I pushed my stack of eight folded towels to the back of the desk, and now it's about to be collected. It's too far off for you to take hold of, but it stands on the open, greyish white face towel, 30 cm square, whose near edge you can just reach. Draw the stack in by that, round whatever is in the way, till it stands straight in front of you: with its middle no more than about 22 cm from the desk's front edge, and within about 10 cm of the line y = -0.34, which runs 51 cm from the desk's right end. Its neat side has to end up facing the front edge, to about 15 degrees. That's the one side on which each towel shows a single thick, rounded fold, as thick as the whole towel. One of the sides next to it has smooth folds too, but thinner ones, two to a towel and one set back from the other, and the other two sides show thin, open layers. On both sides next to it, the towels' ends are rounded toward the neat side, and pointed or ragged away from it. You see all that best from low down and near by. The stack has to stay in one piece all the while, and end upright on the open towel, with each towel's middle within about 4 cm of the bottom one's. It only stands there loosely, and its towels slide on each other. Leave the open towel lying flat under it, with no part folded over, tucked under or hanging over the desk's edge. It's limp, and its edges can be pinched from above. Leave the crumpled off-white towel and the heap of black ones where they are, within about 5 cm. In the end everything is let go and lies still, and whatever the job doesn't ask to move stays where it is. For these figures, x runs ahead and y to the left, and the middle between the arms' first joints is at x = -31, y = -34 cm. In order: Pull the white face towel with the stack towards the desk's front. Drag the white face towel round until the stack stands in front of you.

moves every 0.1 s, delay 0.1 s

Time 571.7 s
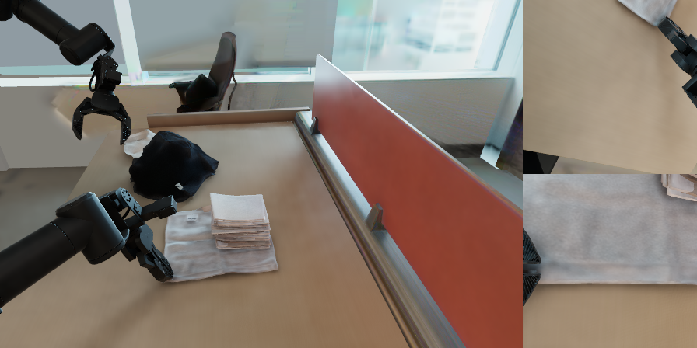C531 R439673401538592508520500402009e377605325 L385616469503575433418464456108e312521521

R465498490
R466498488
R466498487
R466499486500499499492
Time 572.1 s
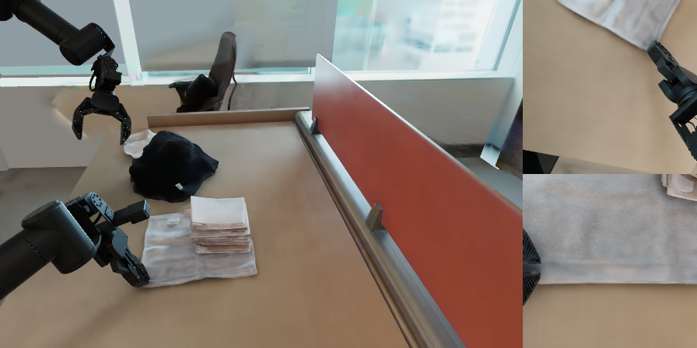C531 R425673396538592508520500402009e368607316 L385616469503575433418464456108e312521521

R467499485500497500492
R467499484500497500492
R468498482500497500492
R469499480500495500492
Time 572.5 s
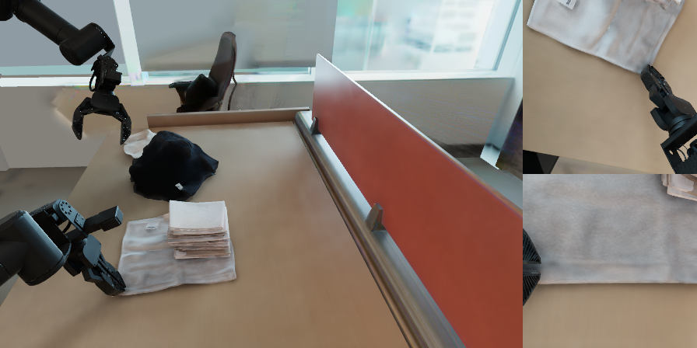C531 R412673389537592509523500403009e361607306 L385616469503575433418464456108e312521521

R471499477500494500492
R472498476500494500492
R475498474500492500492
R479498471500491499492
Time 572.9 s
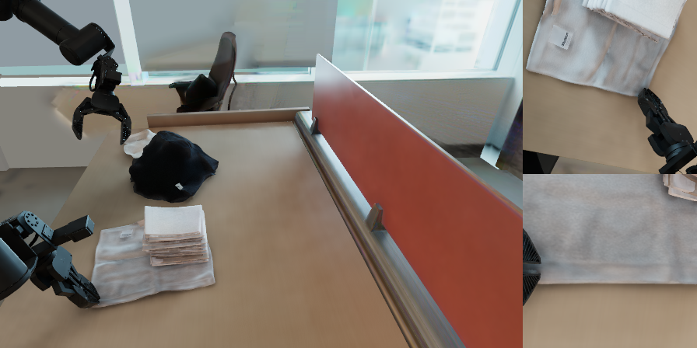C531 R401673380536592513533501406009e355601294 L385616469503575433418464456108e312521521

R482498468500491499492
R487498466500488500492
R494498463499486499492
R499497464499487499492
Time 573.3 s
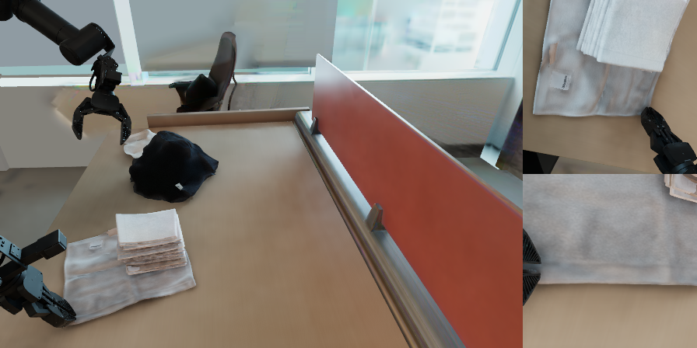C531 R395674367533592520548501413009e352588280 L385616469503575433418464456108e312521521

R503497465499486499492
R509497464499485499492
R516497463499483499492
R521497464499482498492
